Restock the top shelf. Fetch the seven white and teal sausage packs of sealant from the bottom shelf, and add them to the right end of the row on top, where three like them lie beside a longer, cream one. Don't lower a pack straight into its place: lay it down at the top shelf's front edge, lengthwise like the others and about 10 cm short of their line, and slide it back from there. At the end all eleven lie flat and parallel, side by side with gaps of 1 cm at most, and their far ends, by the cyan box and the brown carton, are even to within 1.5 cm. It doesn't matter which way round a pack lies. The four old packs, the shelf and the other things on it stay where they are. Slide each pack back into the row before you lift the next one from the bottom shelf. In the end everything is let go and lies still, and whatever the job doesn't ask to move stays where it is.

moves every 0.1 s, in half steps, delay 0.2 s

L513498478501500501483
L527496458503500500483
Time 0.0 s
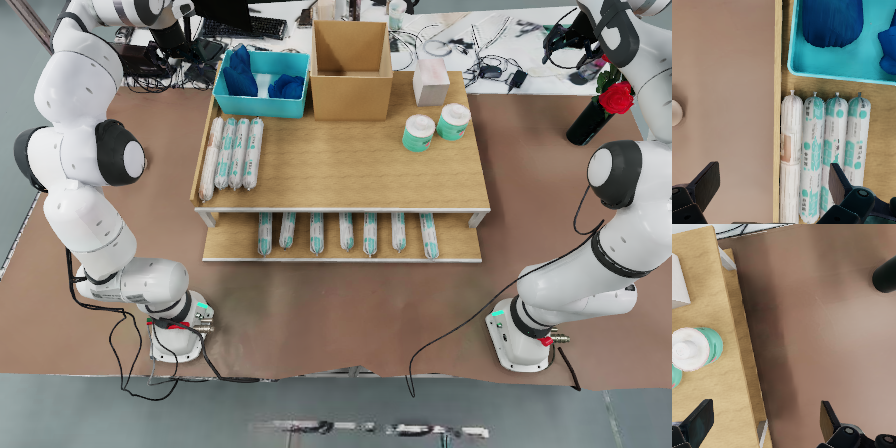C563 R658685467496600506598505478087e647640348 L389702480502600500600498501088e381643360

L538492437506500500486
L536492436507500502500
L533498438
L536498441504500502500
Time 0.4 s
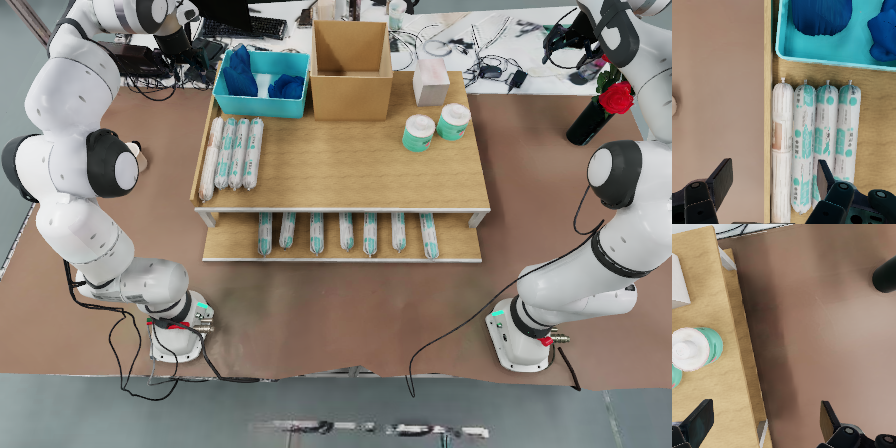C563 R658685467496600506598505478087e647640348 L395701471502600502600498500071e382639351

L533496441506500500500
L533494438507500502500
L535500437507500502500
L537504440507498502500
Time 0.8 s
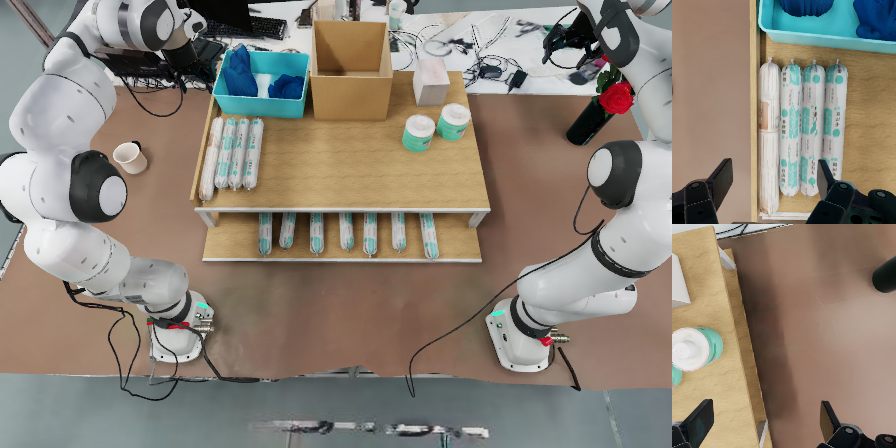C563 R658685467496600506598505478087e647640348 L402699459501600505600499500071e382636337

L534506442
L535506440506500500500
L535508440506500500500
L536514438508500500500
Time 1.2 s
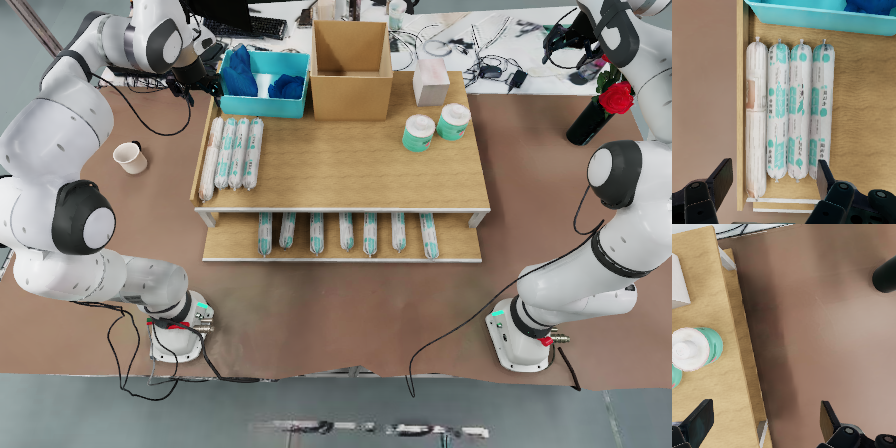C563 R658685467496600506598505478087e647640348 L410699447500600509600500501071e381635323

L535516440507500499500
L537518440507500499500
L535518440506500500500
L536518441508500500500
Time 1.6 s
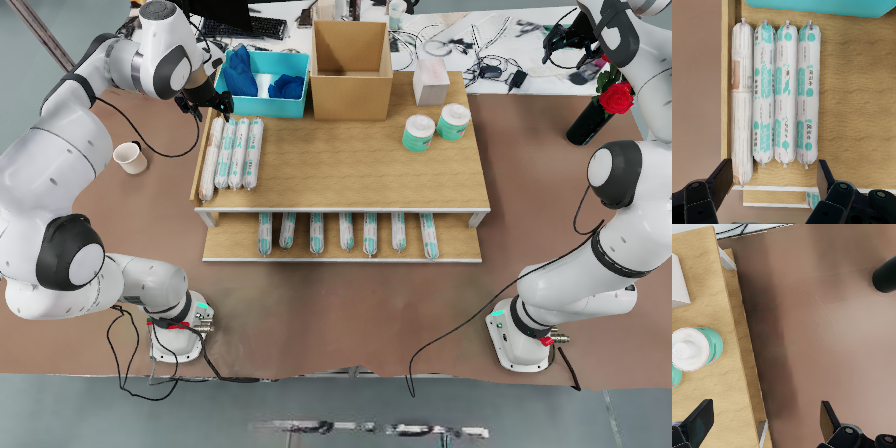C563 R658685467496600506598505478087e647640348 L417702434500599514600500500071e380636310

L536518441507500499500
L533518441507500499500
L536516441506500500500
L536516441507500499500
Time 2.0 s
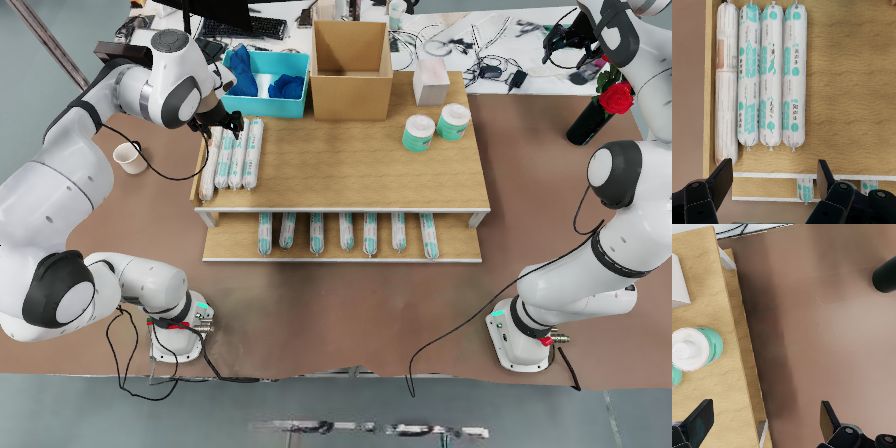C563 R658685467496600506598505478087e647640348 L425705422500598518600500500071e378639299

L536518441507498499500
L535518440507498499500
L537518440506500500500
L536516441507500499500
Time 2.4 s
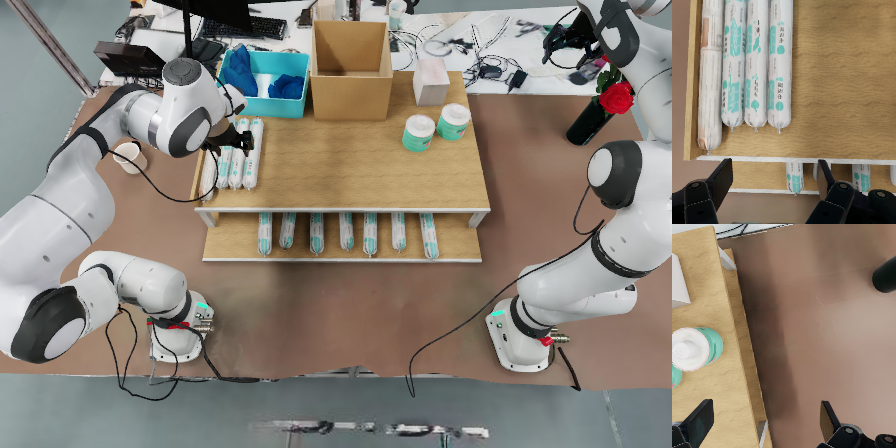C563 R658685467496600506598505478087e647640348 L432708410500597523600500501071e376643288

L534518442507500499500
L535518440507500499500
L536518441506500500500
L534516442507500499500
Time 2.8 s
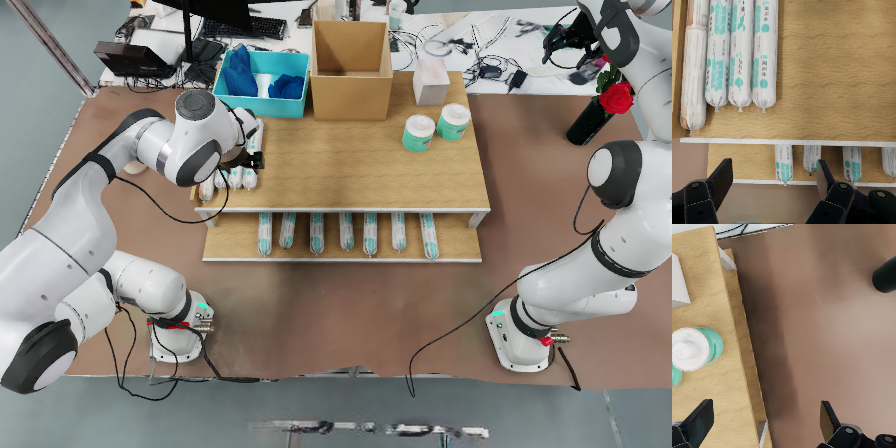C563 R658685467496600506598505478087e647640348 L439711398500596527600500500071e372648280

L534516442507500499500
L535516440507500499500
L534516442506498500500
L531516451506498500500
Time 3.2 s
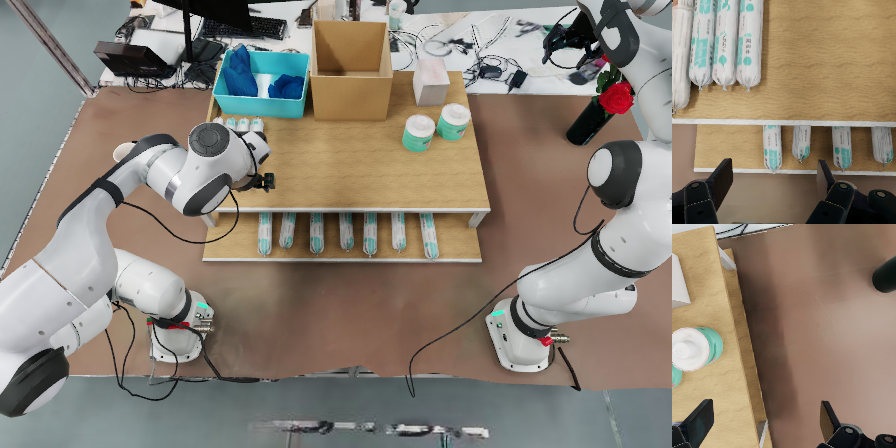C563 R658685467496600506598505478087e647640348 L447715386500595532600500500071e368653273

L525514459
L518510466504500499500
L511506477
L511506479
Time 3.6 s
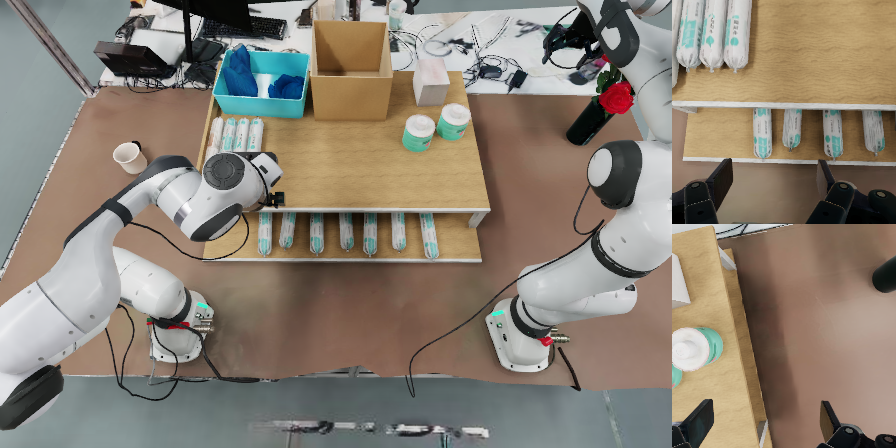C563 R658685467496600506598505478087e647640348 L453717376500594535600500501071e366657270

L509506484
L509506484501500501500
L508504485
L508504485
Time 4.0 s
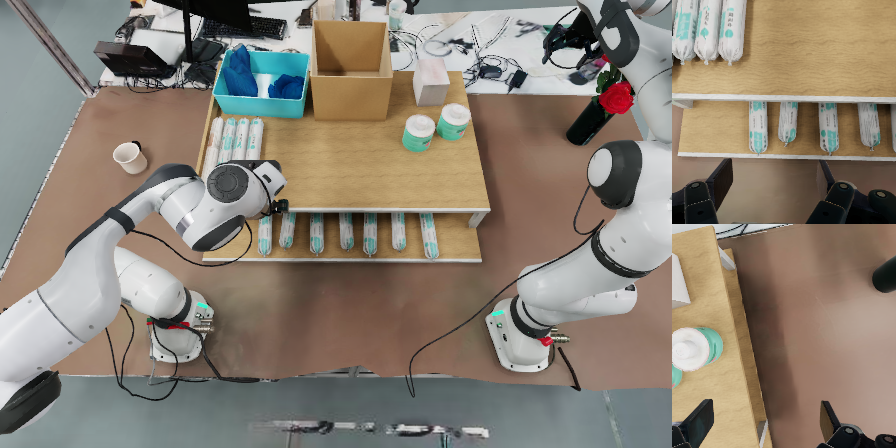C563 R658685467496600506598505478087e647640348 L455718372500593536600500500071e365658269

L506502486501500499500
L506502486
L505502490
L500504497
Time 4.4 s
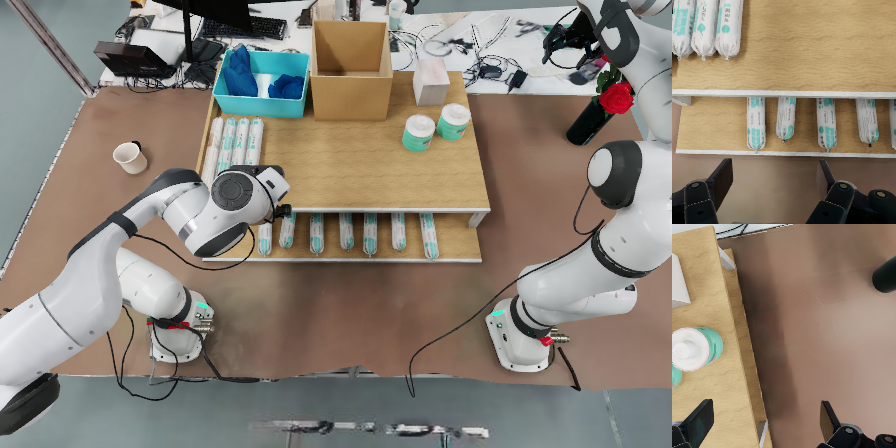C563 R658685467496600506598505478087e647640348 L457719370500593537600500500071e364659268

hold
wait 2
L500526500508500500500
L500550500517500501500
L500572500523500501500
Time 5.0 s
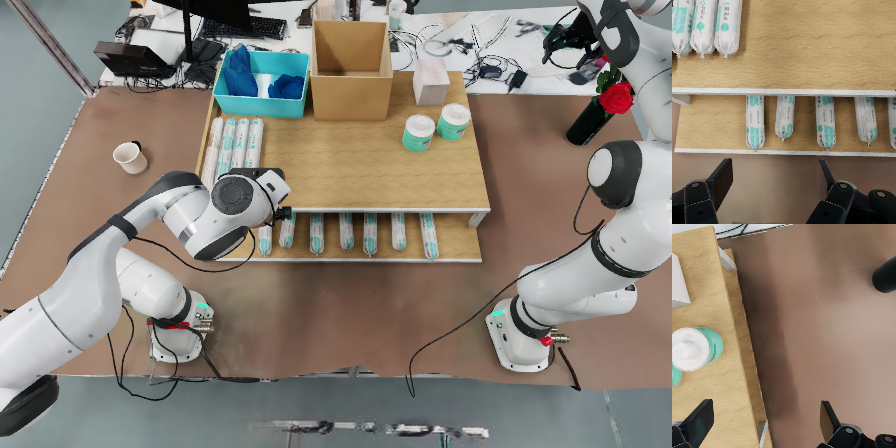C563 R658685467496600506598505478087e647640348 L457720369500593538600500500071e363660267

L500572500523500498500
L501570501521500500500
L500572503518500500500
L501572501518500500500
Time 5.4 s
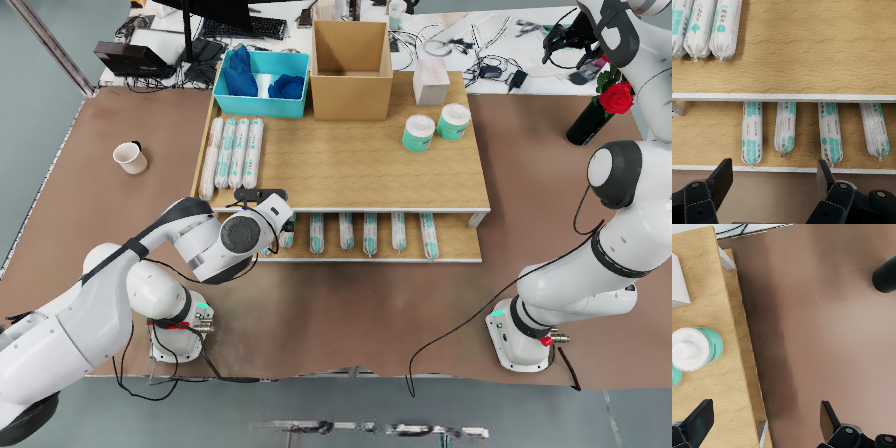C563 R658685467496600506598505478087e647640348 L457733369499586551600501500071e362665263

L501570504518500500500
L503572503516500499500
L501572504511500501500
L502572506510500499500
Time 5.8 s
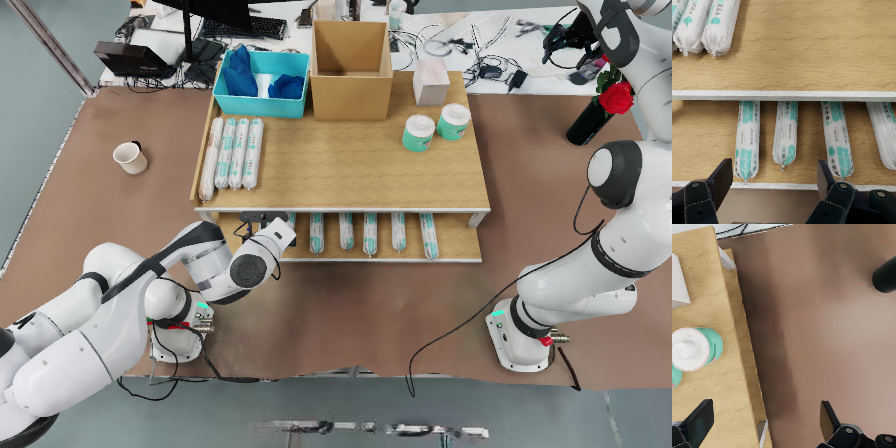C563 R658685467496600506598505478087e647640348 L457747369499579562600501500071e364667261

L502574506510500499500
L501572507508502500500
L501572507506500500500
L502564506504500499500e563508492
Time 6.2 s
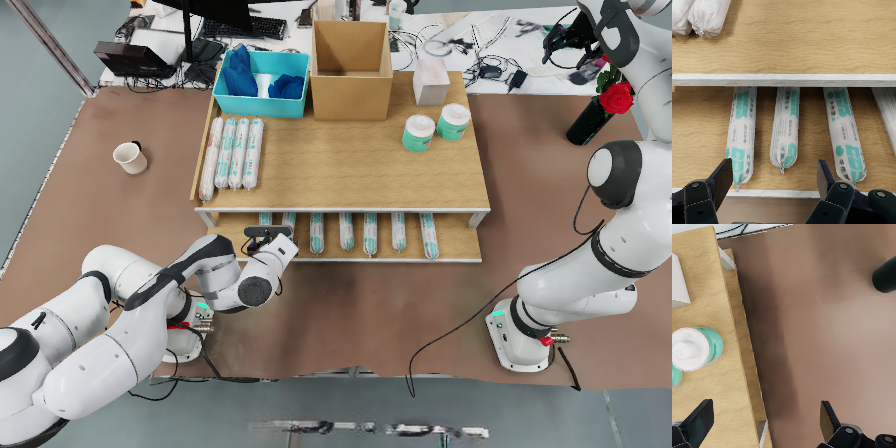C563 R658685467496600506598505478087e647640348 L457762370499574567600501500071e372666260

L501556504504500499500e557514489
L501530501
L501526501
L501530501503500500500
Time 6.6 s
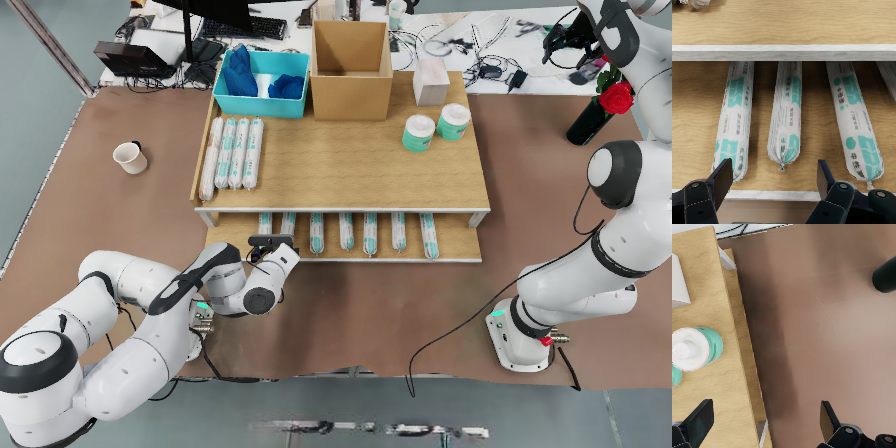C563 R658685467496600506598505478087e647640348 L457774372499572570600501500071e384667259

L500536503
L503520503
L503514500
L500516497
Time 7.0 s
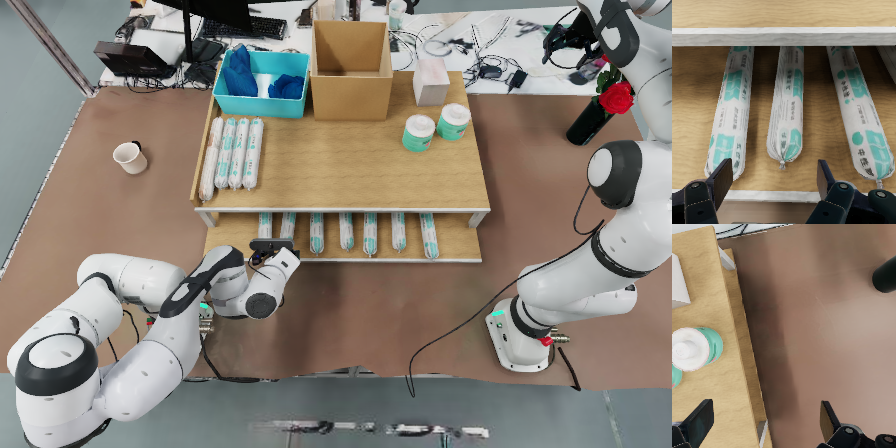C563 R658685467496600506598505478087e647640348 L457779372499570571600501500071e389668259

L500520500501500499500
L501518501e517516493
L503516500
L501514501
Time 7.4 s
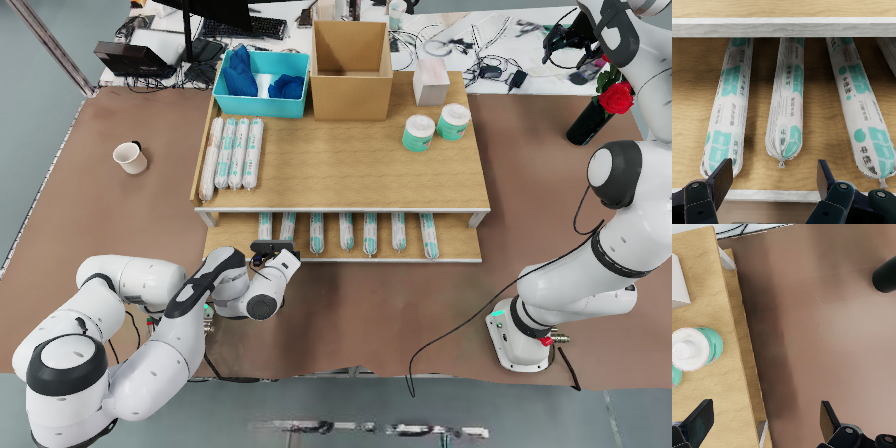C563 R658685467496600506598505478087e647640348 L456782372499570571600501500071e392669259

L501512501501502501500
L501508501
hold
hold
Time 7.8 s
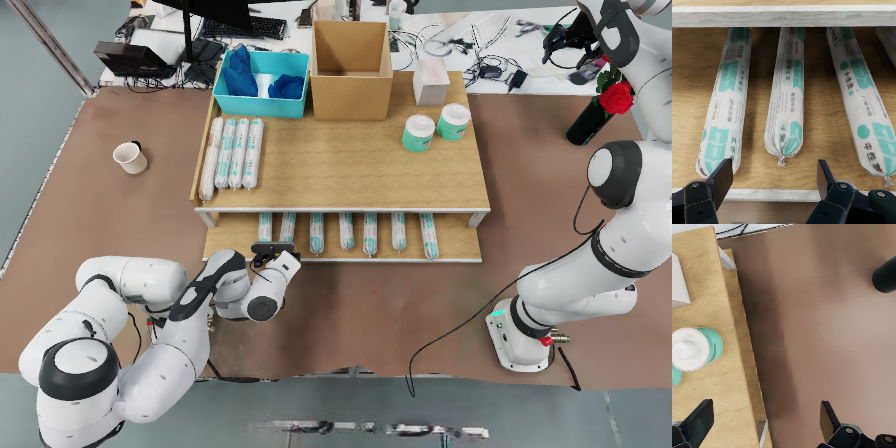C563 R658685467496600506598505478087e647640348 L456785373500570572600501500071e395671258

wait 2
L502508523
L503518546
L506526570500504500500
L510528569
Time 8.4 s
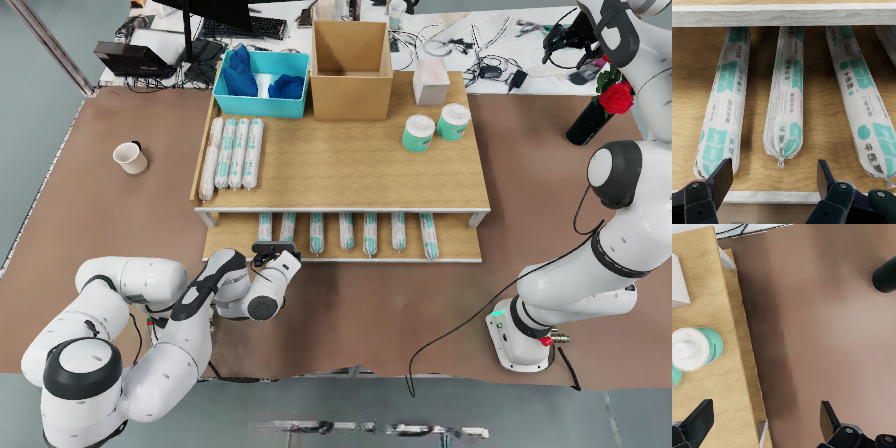C563 R658685467496600506598505478087e647640348 L456786375500569572600501499071e399672259

L508528566499504499500
L508526563500504500500
L508526566
L507526568500504500500
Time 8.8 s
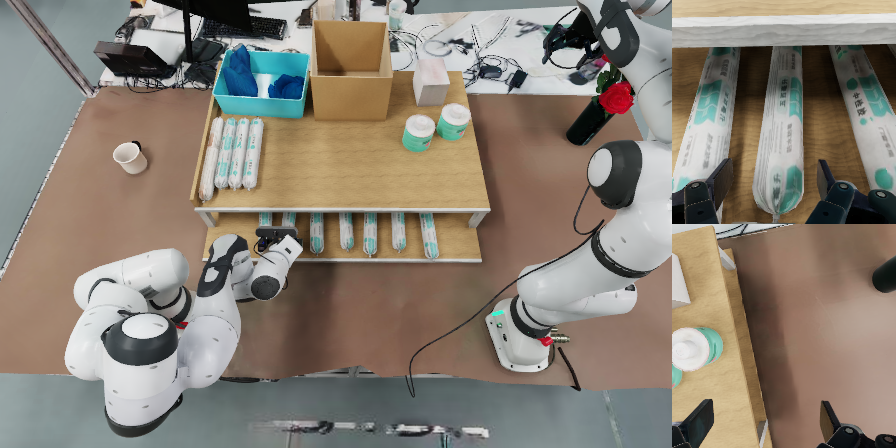C563 R658685467496600506598505478087e647640348 L458791389501569572600501497071e420673269

L508524563
L504518553
L505514541
L506508519
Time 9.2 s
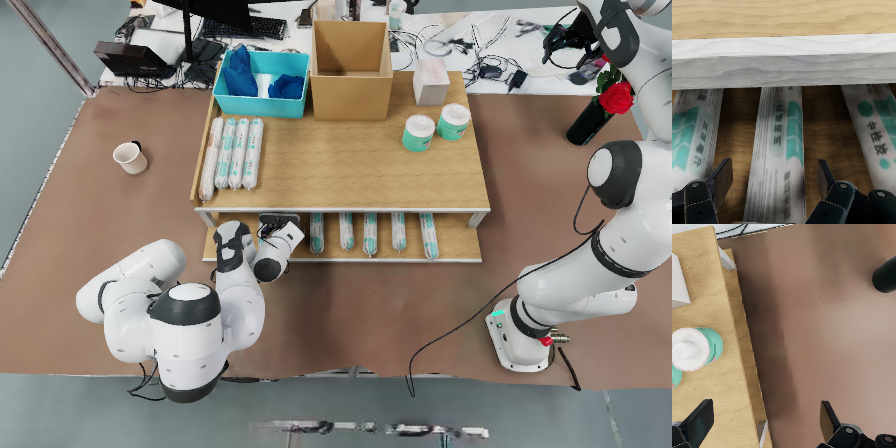C563 R658685467496600506598505478087e647640348 L458795402503570572600501495071e436675282

L503508516
L502506517
L500506524
L502506523
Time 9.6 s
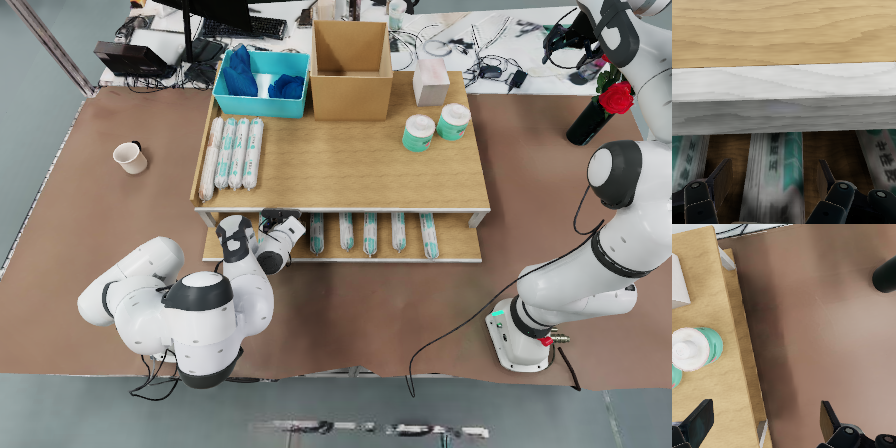C563 R658685467496600506598505478087e647640348 L459797407503570572600501495071e441677288

L503506516
L502506511
L502504511
L501502510
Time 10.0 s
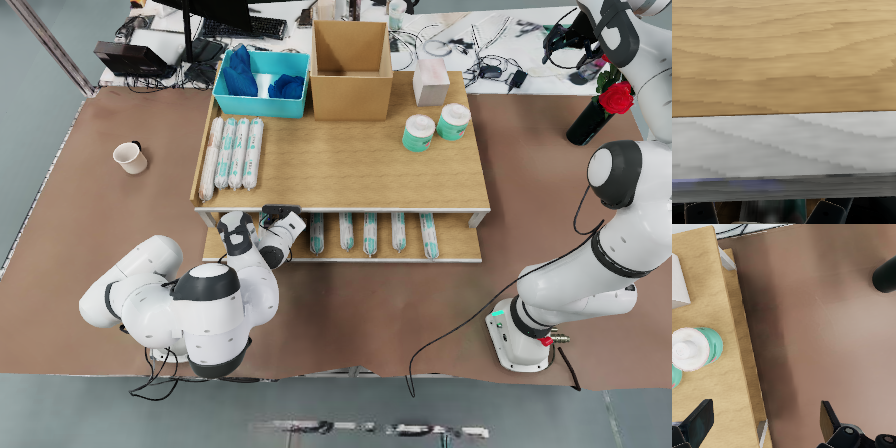C563 R658685467496600506598505478087e647640348 L459798411503570572600501495071e444678292

L501502507
L501502504
hold
L501500501500502500460
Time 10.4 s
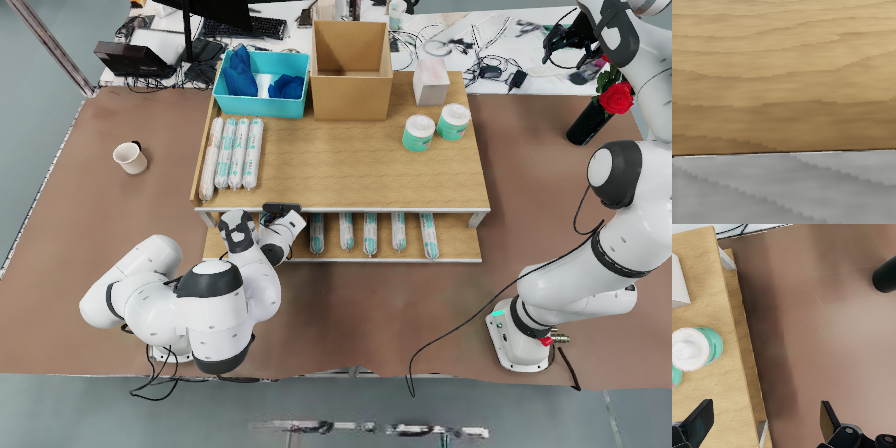C563 R658685467496600506598505478087e647640348 L459798413503570572600501495071e445679294

L501498501500502500460
L499498501500500500460
L500500500500500500460
L499500499500500500460
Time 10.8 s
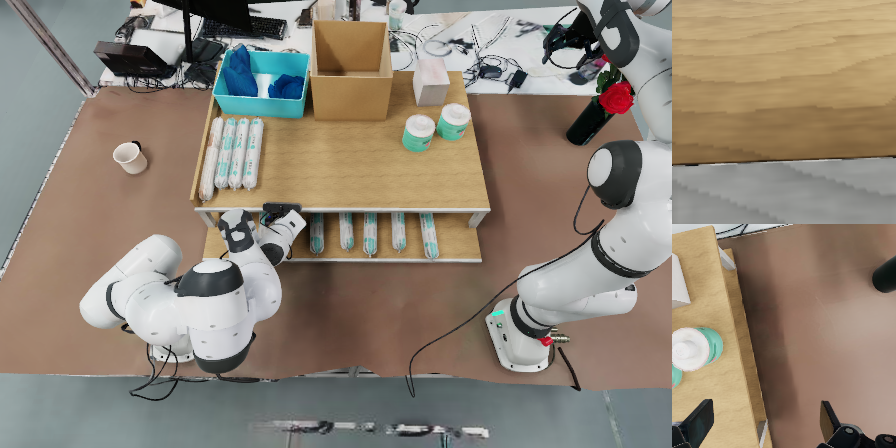C563 R658685467496600506598505478087e647640348 L459798413503570572600501494053e445679294

L500500500500500500460
L500500500500500500460
L500500500500500500460
L500500500500500500460
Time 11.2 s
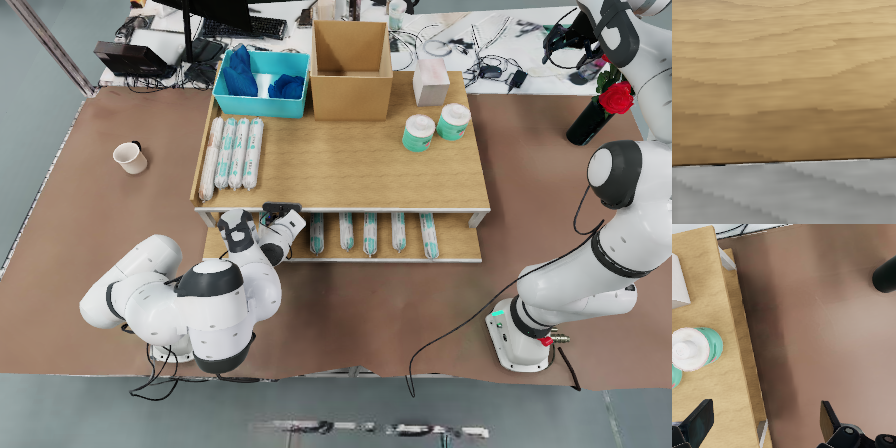C563 R658685467496600506598505478087e647640348 L459798413503569572600501494042e445679294

L497494476
L497486452
L496480426
L497472422
